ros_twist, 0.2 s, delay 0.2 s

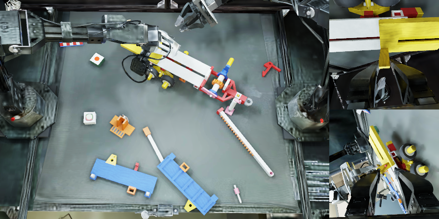R 263 -44 132, -31 82 -48, -1 -51 -86, 27. L 204 5 130, 45 -25 -86, 49 87 0, 22. Camera -362 5 993, 35 0 -93, 1 -100 0

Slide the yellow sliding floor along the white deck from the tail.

right_twist: {linear: {x: 0.000, y: 0.000, z: 0.000}, angular: {x: 0.00, y: 0.00, z: 0.00}}
right_gripper: {position: 0.026}
left_twist: {linear: {x: -0.012, y: -0.021, z: 0.001}, angular: {x: 0.00, y: 0.00, z: 0.00}}
left_gripper: {position: 0.000}
